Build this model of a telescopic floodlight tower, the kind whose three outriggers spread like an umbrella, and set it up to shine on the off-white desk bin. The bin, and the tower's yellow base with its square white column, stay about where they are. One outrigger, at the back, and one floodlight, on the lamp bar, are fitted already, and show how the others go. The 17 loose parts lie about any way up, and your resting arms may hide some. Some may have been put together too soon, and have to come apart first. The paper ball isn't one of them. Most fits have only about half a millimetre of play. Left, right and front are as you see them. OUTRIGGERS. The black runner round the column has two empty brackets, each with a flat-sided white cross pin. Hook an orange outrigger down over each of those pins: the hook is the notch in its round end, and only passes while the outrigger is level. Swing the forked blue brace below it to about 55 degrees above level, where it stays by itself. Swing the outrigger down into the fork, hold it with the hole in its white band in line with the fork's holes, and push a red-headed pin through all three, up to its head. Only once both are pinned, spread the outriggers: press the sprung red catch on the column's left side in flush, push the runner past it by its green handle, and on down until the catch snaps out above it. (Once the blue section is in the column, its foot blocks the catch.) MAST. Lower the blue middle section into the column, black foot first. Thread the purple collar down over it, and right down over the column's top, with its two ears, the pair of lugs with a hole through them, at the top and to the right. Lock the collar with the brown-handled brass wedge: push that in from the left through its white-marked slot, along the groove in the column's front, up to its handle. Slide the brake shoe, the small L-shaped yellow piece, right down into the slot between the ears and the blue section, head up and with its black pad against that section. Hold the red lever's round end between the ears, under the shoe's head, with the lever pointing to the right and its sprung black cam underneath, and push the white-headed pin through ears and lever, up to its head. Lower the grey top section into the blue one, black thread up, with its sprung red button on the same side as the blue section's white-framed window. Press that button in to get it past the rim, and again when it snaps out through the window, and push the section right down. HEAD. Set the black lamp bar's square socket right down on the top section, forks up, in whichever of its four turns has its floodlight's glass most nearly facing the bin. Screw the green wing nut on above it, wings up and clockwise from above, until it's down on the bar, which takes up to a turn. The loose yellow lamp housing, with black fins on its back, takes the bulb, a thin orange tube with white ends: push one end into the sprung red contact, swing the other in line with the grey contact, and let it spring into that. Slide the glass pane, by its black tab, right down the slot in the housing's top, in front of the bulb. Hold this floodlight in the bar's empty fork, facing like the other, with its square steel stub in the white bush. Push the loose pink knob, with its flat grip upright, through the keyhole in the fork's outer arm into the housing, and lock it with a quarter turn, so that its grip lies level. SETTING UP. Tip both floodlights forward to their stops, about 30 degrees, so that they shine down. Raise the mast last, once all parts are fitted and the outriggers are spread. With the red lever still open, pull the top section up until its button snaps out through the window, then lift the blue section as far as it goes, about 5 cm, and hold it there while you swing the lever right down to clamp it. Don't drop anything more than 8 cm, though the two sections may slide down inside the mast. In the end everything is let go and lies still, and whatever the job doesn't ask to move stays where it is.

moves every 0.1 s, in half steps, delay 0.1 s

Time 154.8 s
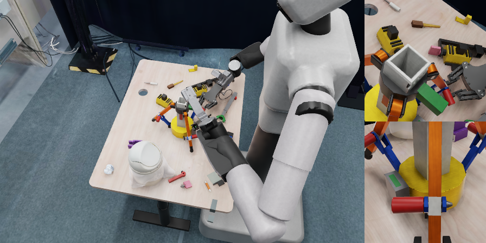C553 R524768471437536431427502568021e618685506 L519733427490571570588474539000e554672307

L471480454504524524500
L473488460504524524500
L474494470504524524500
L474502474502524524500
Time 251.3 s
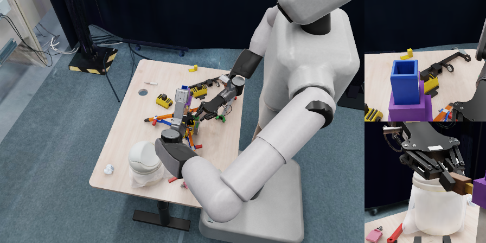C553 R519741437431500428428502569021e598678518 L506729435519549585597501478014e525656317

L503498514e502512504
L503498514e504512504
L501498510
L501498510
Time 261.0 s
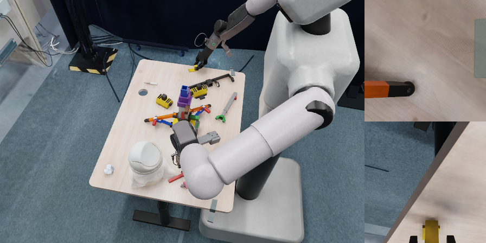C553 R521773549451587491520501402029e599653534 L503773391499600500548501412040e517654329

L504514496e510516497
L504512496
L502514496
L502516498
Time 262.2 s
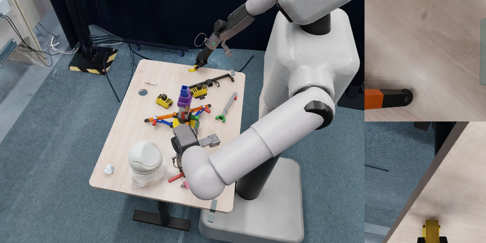C553 R520773549451587491520501402014e600652534 L503778391498600500548501412022e518658330

R500500500500500500493
L504502498
L502502498
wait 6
R504482498 L506482498
R506464496 L510464499
R504458498492506493490 L516442501500498498490
R502462498487514489490 L522432504500494498490
R490470501492510495490 L512454505
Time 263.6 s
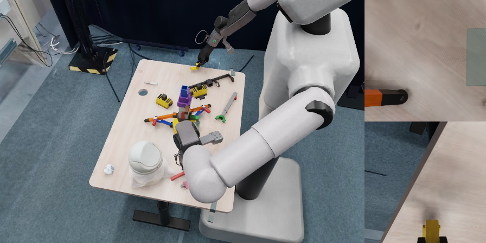C553 R522766548455589489515495401014e601648536 L507769390500600500549500413022e519654326

R490482497492508495490 L520458505500492498490
R495490492489514489490 L532446500498484496490
R492488493487516489490 L538438505500484496490
R489486491487516491490 L525434514500482496490
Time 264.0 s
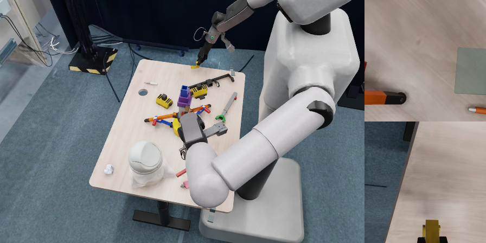C553 R522765547460591486507488401014e601647536 L512761390502600499556498417022e519651322

R491484489487516489490 L518430523500480494490
R491484487489514489490 L510432527502480496490e501488492
R489482485489516491490 L498436532502480496490
R489480483487516491490 L489438539500478494490
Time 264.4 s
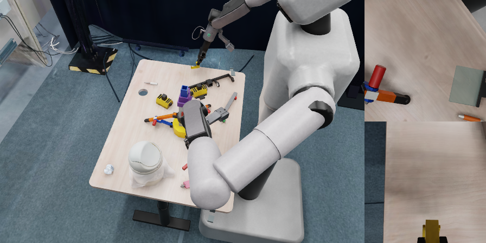C553 R522762544467593481492478403014e599647536 L516746395507600499569495428022e519648321

R489480481487514489490 L483438543500478496490
R490478479487516489490 L475444546500480498490
R488476477487516491490 L466448548500480496490e471470536
R490476477487514491490 L464450550502480496490e471464540
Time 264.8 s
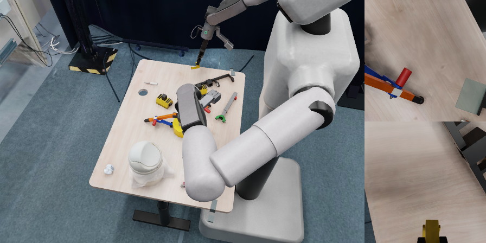C553 R522759541473593476480470406014e598648536 L514736402511599500578492438022e516646325

R490474473487514489490 L452454547500480500490
R488472471487516489490 L454460547498480498490
R488472471489514491490 L456460549500480496490
R488472469487514489490 L456462549500480496490e479468547
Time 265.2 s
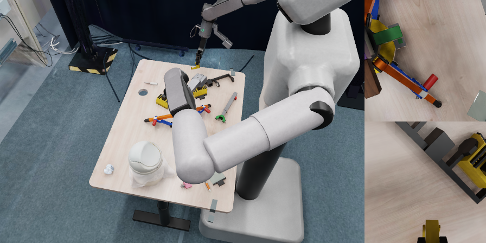C553 R521754535479593469466464413014e597648536 L505727413514599502587489452022e511640334

R490470467487516489490 L452464551500478496490e478462551
R488470469489516491490 L447468544498478498490
R491466461485516487490 L449472544498474496490
R489460455483518485490 L450470548500470494490
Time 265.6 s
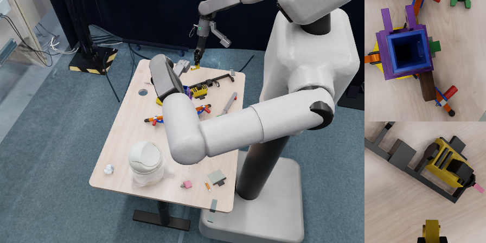C553 R521748527484591462451459423014e596648536 L496721422518598504593485468022e507636343

R488472469489512491490 L467478536500480496490e491474537
R491470465489512491490 L478486522500478494490e494474528
R492462451483520485490 L473490516498470494490
R490454443481520483490 L479494510498480498490
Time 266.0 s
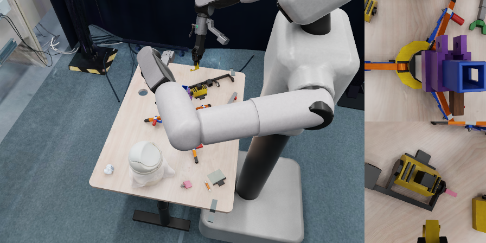C553 R519741518488587453438456435014e595647536 L490718428521597508597480487022e506634349

R490454447483520483490 L495496508
R492472467491512491490 L504498502e498478506
R494472467491512491490 Le498474506
R494462451485520485490 L496498498
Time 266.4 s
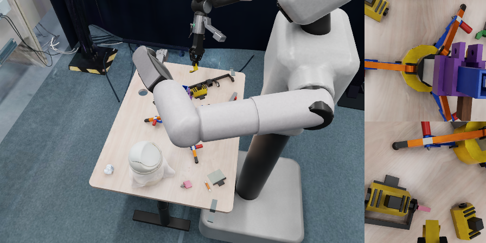C553 R517734509490583446426457448014e594645536 L489717429521597509597480489022e506632350

R493470463489512489490
R495472464489512489490
R492464449485518485490 Le500480506
R495472460489512489490 Le499478508
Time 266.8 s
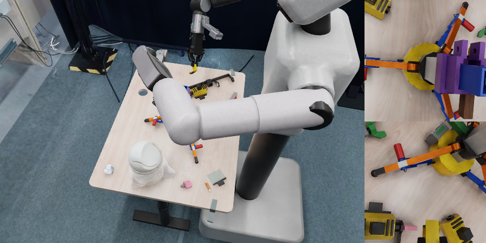C553 R515727499491578438416461462014e594644536 L490718429522597510597479489022e506630351

R495472462489512489490 L496498498
R494464449485518485490
R495470458489512489490
R495472460489512489490
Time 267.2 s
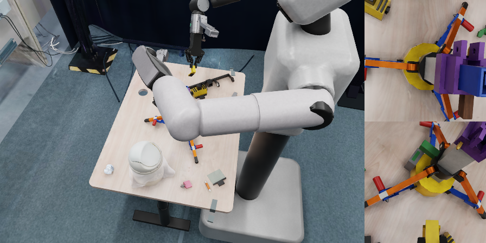C553 R514721491491573433410465474014e594643537 L489717429521597509597480489022e505628352

R492464447483518485490 Le500482506
R495472460489512489490 Le500480506
R495474460489514489490 L494500498
R490464447483520485490 L498500498
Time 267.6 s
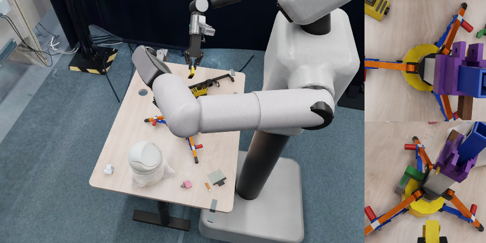C553 R513716483490568428405471486014e594643537 L489717429521597509597480489022e505626352

R495474460489512489490
R493474457489512489490
R488464445483520485490
R493474459489512489490 Le500484506
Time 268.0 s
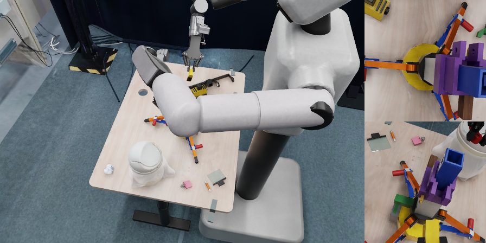C553 R510709472486561422402482504014e594643537 L489717429521597509597480488022e505625353

R495480462489510489490 Le499480508
R489476455485514487490
R493476457487512491490
R495482466491512491490
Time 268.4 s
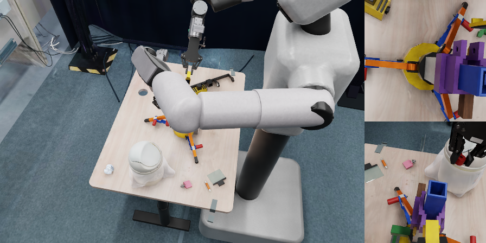C553 R509706465484556419401490512014e593644537 L489717428521597509597480489022e505623353

R496486470491510491490
R496488474492508493490
R495490480492506493490 Le501486508
R497492484494504496490 Le501484508
